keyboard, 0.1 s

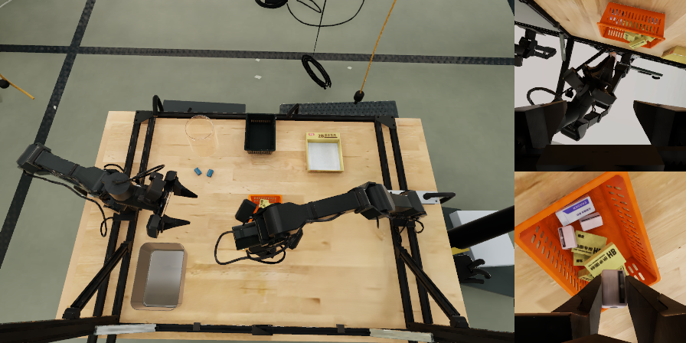R 29 885 226, -11 94 33, -87 -25 42, 16. L -182 811 242, 96 20 -17, 12 25 96, 80. Camera 1009, 0 92 40, 100 0 0

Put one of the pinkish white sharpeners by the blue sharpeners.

R> a1 r1 x16 L> r1
